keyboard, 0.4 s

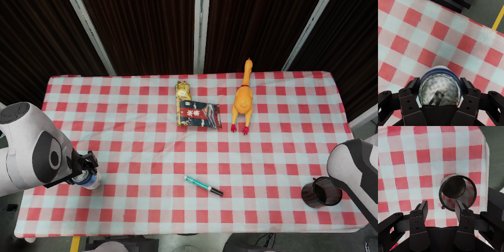R 421 721 161, 0 100 0, -6 0 -100, 44. L -342 784 166, 8 98 -20, -91 -1 -42, 62. Camera 899, -1 92 39, 100 1 0

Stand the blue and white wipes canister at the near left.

R> x1 L> a1 f11 x40
